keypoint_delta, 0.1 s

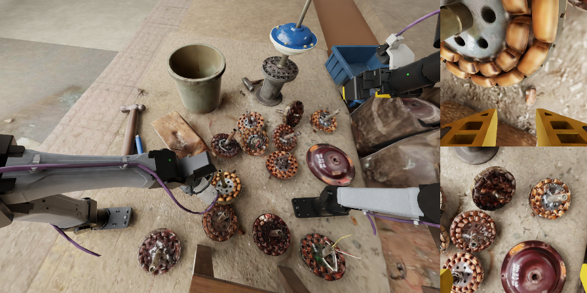R 423 302 332, -2 89 46, 100 -1 7, 93. L -50 562 136, 27 96 11, -61 26 -75, 26. Camera 617, 2 89 46, 100 -3 0

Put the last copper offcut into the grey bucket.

R500500500 L492509494481503498489504504
